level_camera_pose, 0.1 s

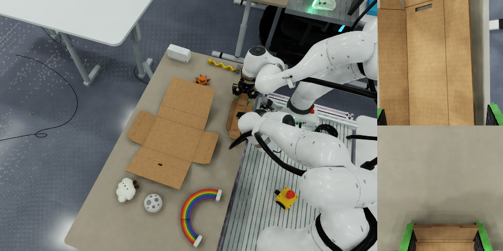R 294 1157 852, 0 100 1, 96 0 -29, 55. L 279 1138 698, -31 79 53, 83 50 -25, 89. Camera 1169, 0 86 51, 100 0 0
R574789463500600501596500471055 L570784425469579553583550475089

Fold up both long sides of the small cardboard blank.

R574789463500600501596500471015 L566784426469579553583549475089
